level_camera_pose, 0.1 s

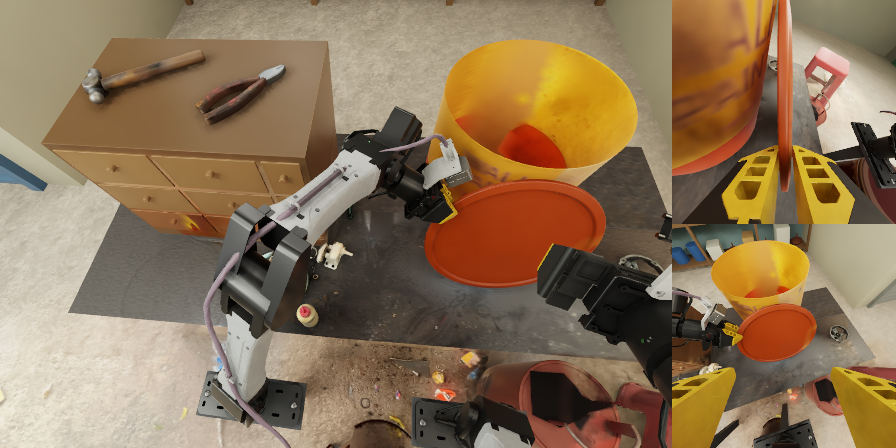R 280 342 103, 29 62 73, 93 0 -37, 94. L 188 542 295, 83 50 -25, -11 -30 -95, 11. Camera 784, -5 89 45, 100 6 0
R570586276529562573593500463094 L547635324583550475489470405011

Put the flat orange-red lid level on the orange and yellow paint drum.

L545613315587546483492479403000
